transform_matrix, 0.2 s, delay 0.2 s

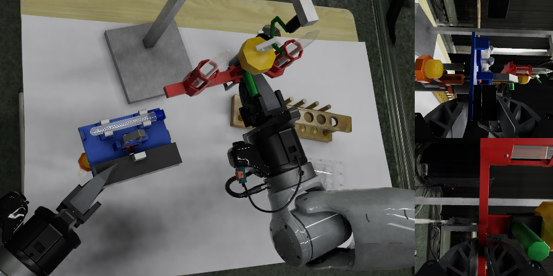R 407 -148 283, 96 29 0, 0 0 100, 8. L 269 61 222, 70 -72 1, 0 2 100, 26. Camera 149 203 924, 22 -38 -90, -10 -93 37
right matrix: -0.290 -0.002 0.957 0.407 0.957 -0.001 0.290 -0.148 0.000 1.000 0.002 0.283; gripper: 0.008
left matrix: 0.718 0.002 0.696 0.269 0.695 0.016 -0.718 0.061 -0.012 1.000 0.010 0.222; gripper: 0.026

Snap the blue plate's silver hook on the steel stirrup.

right matrix: -0.289 -0.003 0.957 0.407 0.957 0.001 0.289 -0.148 -0.001 1.000 0.003 0.283; gripper: 0.000
left matrix: 0.695 0.003 0.719 0.290 0.719 0.006 -0.695 0.039 -0.006 1.000 0.003 0.213; gripper: 0.000
